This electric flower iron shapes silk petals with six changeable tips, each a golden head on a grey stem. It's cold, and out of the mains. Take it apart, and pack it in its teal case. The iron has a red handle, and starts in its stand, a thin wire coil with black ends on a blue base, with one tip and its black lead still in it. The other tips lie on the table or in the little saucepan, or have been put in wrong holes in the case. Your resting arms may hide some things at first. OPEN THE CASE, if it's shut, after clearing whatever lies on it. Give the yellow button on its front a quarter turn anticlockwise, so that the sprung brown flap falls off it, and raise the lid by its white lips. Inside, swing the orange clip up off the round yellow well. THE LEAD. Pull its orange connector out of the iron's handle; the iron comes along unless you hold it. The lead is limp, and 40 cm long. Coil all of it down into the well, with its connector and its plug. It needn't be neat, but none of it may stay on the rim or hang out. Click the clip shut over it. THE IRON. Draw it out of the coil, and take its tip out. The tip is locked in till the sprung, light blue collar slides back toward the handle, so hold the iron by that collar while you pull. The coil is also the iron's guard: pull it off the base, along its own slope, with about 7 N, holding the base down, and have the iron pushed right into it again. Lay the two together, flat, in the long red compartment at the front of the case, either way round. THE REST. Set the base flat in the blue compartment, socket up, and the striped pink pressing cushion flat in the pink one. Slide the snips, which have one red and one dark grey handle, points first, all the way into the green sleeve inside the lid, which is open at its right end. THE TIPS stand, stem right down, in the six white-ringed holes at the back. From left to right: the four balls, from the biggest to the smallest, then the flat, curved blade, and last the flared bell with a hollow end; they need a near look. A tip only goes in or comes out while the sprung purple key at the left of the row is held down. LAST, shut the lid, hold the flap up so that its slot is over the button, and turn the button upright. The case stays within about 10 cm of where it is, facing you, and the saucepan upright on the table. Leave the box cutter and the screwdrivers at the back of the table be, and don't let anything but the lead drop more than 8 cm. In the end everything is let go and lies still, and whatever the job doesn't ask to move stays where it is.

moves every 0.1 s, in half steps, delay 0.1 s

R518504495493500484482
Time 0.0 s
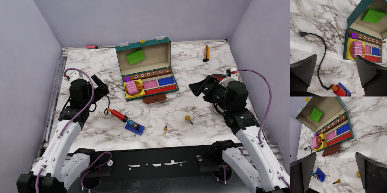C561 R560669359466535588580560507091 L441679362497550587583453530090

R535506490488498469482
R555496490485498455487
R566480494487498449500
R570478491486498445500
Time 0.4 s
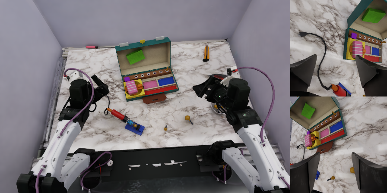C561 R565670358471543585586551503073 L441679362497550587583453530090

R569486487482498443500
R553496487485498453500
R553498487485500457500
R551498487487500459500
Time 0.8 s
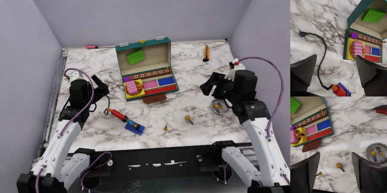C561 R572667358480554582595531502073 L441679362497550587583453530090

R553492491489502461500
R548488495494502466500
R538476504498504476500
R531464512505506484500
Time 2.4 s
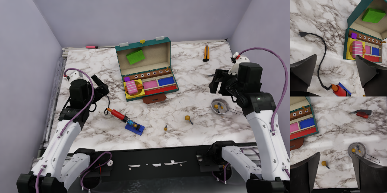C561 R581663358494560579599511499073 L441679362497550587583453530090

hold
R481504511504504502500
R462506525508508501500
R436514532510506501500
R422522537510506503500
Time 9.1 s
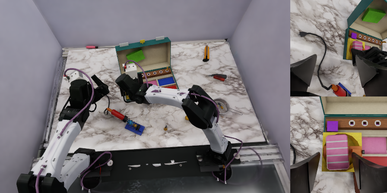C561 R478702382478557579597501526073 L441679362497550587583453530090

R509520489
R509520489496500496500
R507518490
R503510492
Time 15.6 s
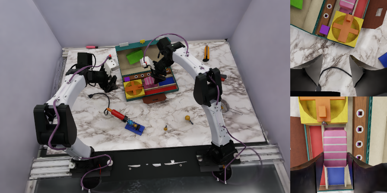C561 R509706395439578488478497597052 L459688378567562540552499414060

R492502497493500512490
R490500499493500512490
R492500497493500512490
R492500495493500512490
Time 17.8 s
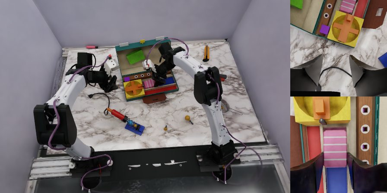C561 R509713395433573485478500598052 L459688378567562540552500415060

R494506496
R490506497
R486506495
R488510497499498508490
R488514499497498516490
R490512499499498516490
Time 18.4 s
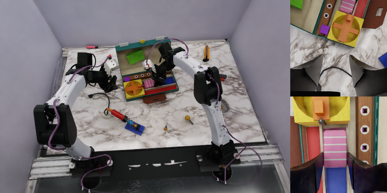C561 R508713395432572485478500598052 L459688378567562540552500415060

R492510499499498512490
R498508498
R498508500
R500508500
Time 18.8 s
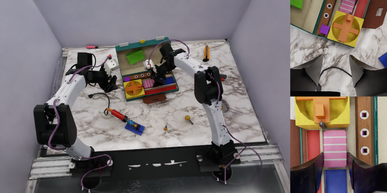C561 R507713395427567483478500598052 L459688378567562540552500415060

R500508500
R500508500
R500508500
R500508500
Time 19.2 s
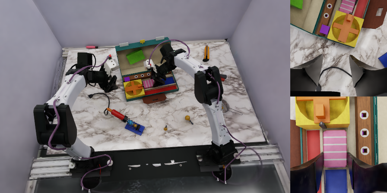C561 R507713395426566483478500598052 L459688378567562540552500415060

R502508500
R502508500
R500508500
R500508500
R502508500504500494519
R500508500504500494519
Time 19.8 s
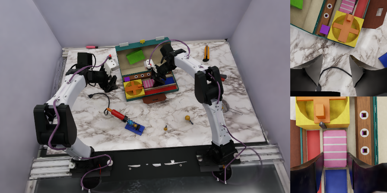C561 R507713395426565483478500598052 L459688378567562540552500415060

R502508500504500496518
R505510492499500492500
R505510490497500492500
R505510490497500492500
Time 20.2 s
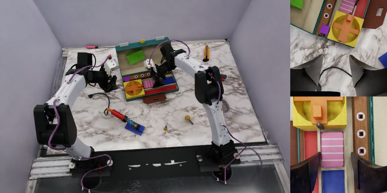C561 R506713396425565485478497598069 L459688378567562540552500415060

R505510492497500492500
R505510492497500492500
R505508490495500492500
R505508492498500494500
R503508492498500494500
R507492486493500492500
R511476479491500491500
R509458483491500493500 L525502508504506498500
R505440492496502494500 L549504519508514497500
R499426516504510502500 L576510523508522495500
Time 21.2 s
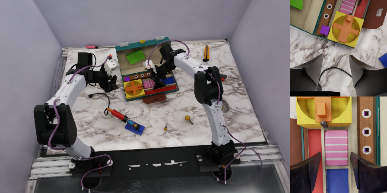C561 R508713393429569483478502598069 L460688378567562540551500414060

R492418539515516511500 L588514524506526496500
R491422541517518513500 L572506523506522494500
R498422536519528517500 L574502521506524494500
R506422530521538519500 L575502519506524494500
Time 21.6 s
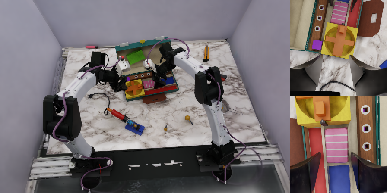C561 R509712394431571486483503599069 L472693380572562532540500408060

R508422528519538519500 L571500515506524494500
R512422535519546519460 L575504515505524492500
R516432537517552519460 L571506519505524492500
R526448524515558519460 L562512522505518492500
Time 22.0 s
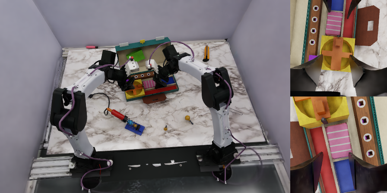C561 R512711391430571499499501600045 L482696383575561524531500405060

R527448522515558519469 L553520517504514494500
R526442526519556519473 L534522504502510496500
R526442526517554519489 L522520499500506496500
R521450513513540517500 L516518501500504496500
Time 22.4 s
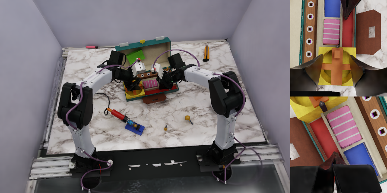C561 R519714386433573515524502597000 L490701385577561520525500403060

R516454501511526515500 L514522501
R503448514513514515500 L510522497
R499464516509508513500 L510524493
R497480520507506512500 L507526491
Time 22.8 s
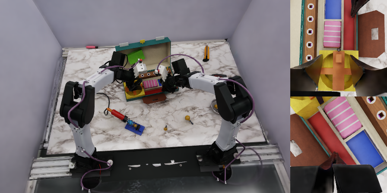C561 R522713383434571525536500593000 L491703386577560520524502403060

R497492520507504512500 L505524490
R497500520505504512500 L503522488494502498500
R497508518503504510500 L501518486494502498500
R497512516501502510500 L499514486494500498500
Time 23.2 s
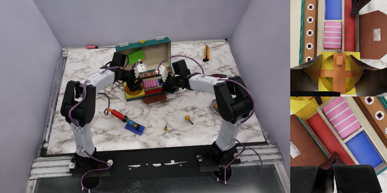C561 R522714384434569528537498593000 L492704387578560521523503403060

R497512512499502508500 L499512486494500498500
R501512510497502508500 L499514486494500498500
R500514506496502506500 L499510486494502498500
R502516504494502506500 L501504492
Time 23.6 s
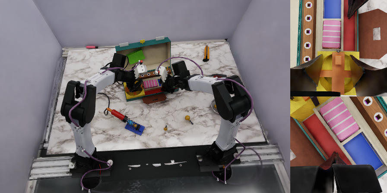C561 R521716385433568530537496593000 L492705386577560520524502403060

R502520502494502506500 L504500496
R506522500492502505500 L502500496
R506524498490502505500
R508522495490502503500
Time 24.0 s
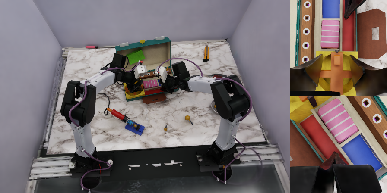C561 R520717386432566531537494593000 L492705385578560519523501403060

R508520493488502503500
R508520493488502503500
R508520493488502503500
R508520493488502503500
R508520493488502503500
R507520491488500503500
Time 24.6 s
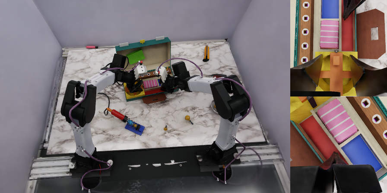C561 R520717386431566531537495593000 L492706385578559518523500403060

R507520491490500501500
R505520492492500499500
R507520491492502497500
R507520491492502497500
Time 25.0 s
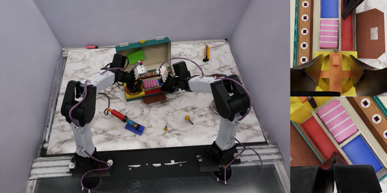C561 R520717386430565530537497593000 L492706385578560518523500403060

R508520493492502497500
R508520493494502496500
R508520493492502497500 L500498502500498500460
R508520493492502497500 L500498502500498500460
R510520493492502497500 L500498502500500500460
R508520493494502496500 L500498502500500500478
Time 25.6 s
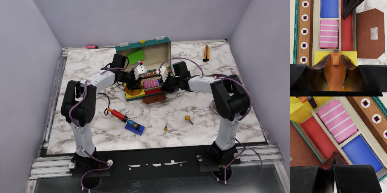C561 R520717386430565530537497593000 L492706385578560518523500403019

R508520493494502496500 L500498502500500500483
R507520491492502497500 L500498498500500500487
R510520493492502497500 L500498498500500500487
R510520493494502496500 L500500498500500500487
R508520493494502496500 L500492500
R508520493492502497500 L500488502
R508520493492502497500 L498480502
R510520493494502496500 L496472500
R508520493494502496500 L494464500500500498490
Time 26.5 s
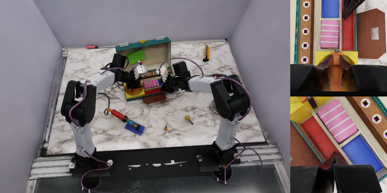C561 R520717386430564530537497593000 L492706385578560518523500403014

R510520493494502496500 L492456499
R510520493494502496500 L489450491500502496490
R510520493492502497500 L487442483498504496490
R508520493492502497500 L477432479498504494490
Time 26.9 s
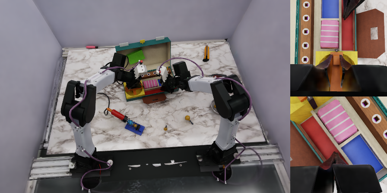C561 R520717386430564530537497593000 L492705385578560518522500403014

R508520493492502497500 L469418480499504492490
R507520491492502497500 L456410475499504492490
R510520493494502494500 L444406472502502494490
R509520491494502494500 L434412466502502494490
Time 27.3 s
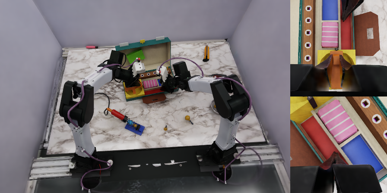C561 R520717387429564530537497593000 L490699385580558516520499402014

R509520491492502495500 L426424465
R512520493492502495500 L420440465502502498490
R512520493494502494500 L416454465
R512520493494502494500 L416468465502500502490
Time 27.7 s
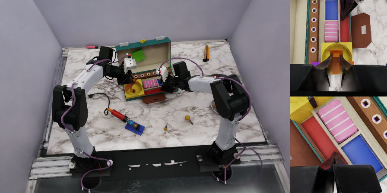C561 R520717386429564530537497593000 L481690383583553516520499402014

R512520493494502494500 L420480467
R512520493494502494500 L432490470500498506490
R510520493494502494500 L440498474501498508490
R509520491494502494500 L446502477501498508490
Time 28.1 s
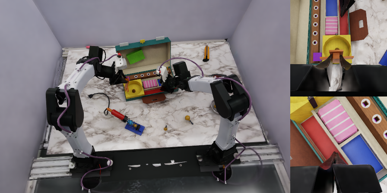C561 R520717386429564530537497593000 L473687381585550516519500402014

R509520491494502494500 L446506477499496510490
R510520493494502494500 L451508479499496512490
R512520493494502494500 L457508481499494512490
R512520493494502494500 L457512483499494512490
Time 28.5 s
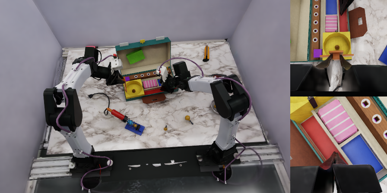C561 R520717386429564530537497593000 L470687380586548516518500402014

R512520493494502494500 L457514485497492514490
R510520493494502494500 L455516487497490514490
R509520491494502494500 L455516487497490514490
R509520491494502494500 L457516489497490514490
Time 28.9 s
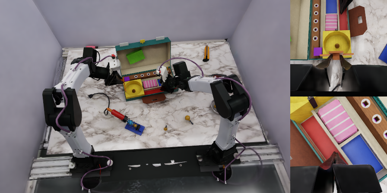C561 R520717386429564530537497593000 L468687380586548516518500402014

R512520493494502494500 L459516489497490514490
R512520493494502494500 L461516488497490514490
R512520493494502494500 L463516488497490514490
R510520493494502494500 L463516490497490516490
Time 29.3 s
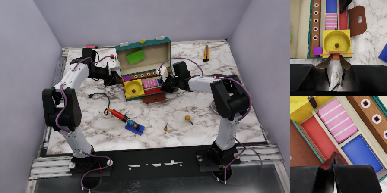C561 R520717386429564530537497593000 L467687380587547516518500402014

R510520493494502494500 L465516490497490516490
R510520493494502494500 L469514490497492514490
R512520493494502494500 L477512491497494512490
R512520493494502494500 L486510495497496510490
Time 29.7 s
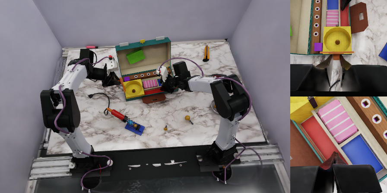C561 R520717386429564530537497593000 L464688379585549518521501402014

R512520493494502494500 L494508494497498508490
R509520491494502494500 L498506496
R509520491494502494500 L500504496
R510520493494502494500 L502504498
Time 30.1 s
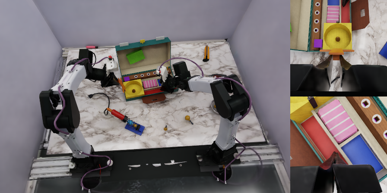C561 R520717386429564530537497593000 L463688379583552519522501403014

R512520493494502494500 L502504498
R512520493494502494500 L502502498
R512520493494502494500 L502502498
R510520493494502494500 L502502498
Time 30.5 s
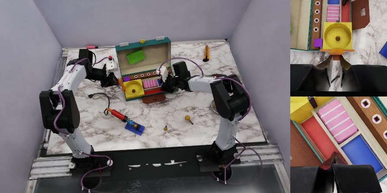C561 R520717386429564530537497593000 L463689379583553520523501403014

R509520491494502494500 L504502498
R509520491494502494500 L504502498
R512520493494502494500 L504502498
R512520493494502494500
R515502487490502493500 L502502500500502498516
R517486479485502491500 L502502500500502498516
R517462479485502491500 L502500500500502498514
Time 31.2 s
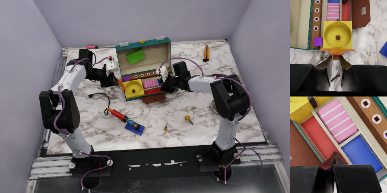C561 R520717386429564530537498593000 L462690378581556519523499403021

R515438481488502493500 L513486511507504490500
R509414479490504497500 L515482517511504487500
R501392482494504500500 L515482519511502487500
R488376475496506506500 L504472502503502486500
